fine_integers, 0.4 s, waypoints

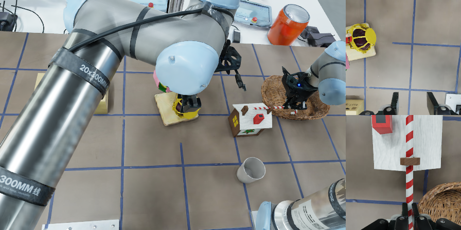R 496 -422 174, 0 0 -100, 100 6 0, 8. L 338 73 434, -1 0 -100, -100 -7 1, 40. Camera 1 199 954, 49 -16 -86, -8 -99 14
49610,-42201,17362,21481,22862,-14,820,33840,7315,43427,22996,-21332,-47,3966

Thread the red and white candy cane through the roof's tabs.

49585,-41353,17365,21462,22896,18,13,33849,7305,43437,23000,-21338,-52,3900
